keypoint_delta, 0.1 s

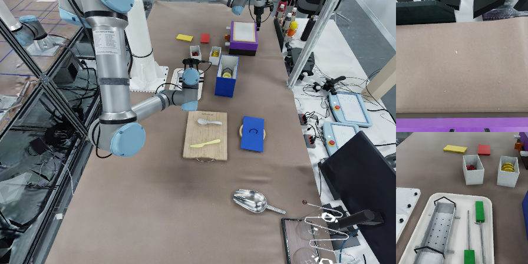R -33 818 928, -2 71 70, 100 1 2, 45. L 475 851 1577, 17 99 -2, -12 0 -99, 36. Camera 994, 1 82 57, 100 -1 0

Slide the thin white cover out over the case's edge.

R500500500504500500495500500 L500506501500500495501500504
